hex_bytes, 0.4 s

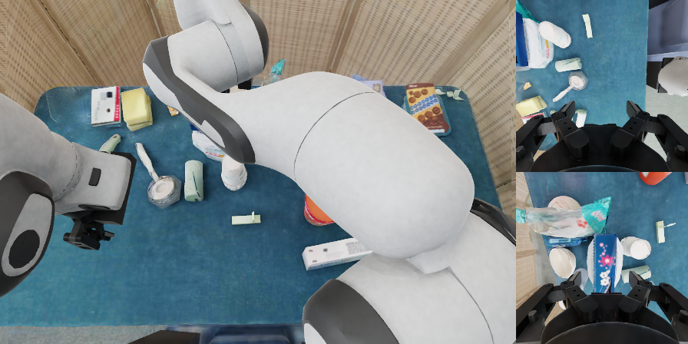R -77 609 407, 1 100 -1, -13 -1 -99, 80. L -244 517 135, -1 100 4, -8 4 -100, 85. Camera 830, 1 93 37, 100 -1 0

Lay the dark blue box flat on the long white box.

7ED8129D97FB80381C0DC800800800800800800005
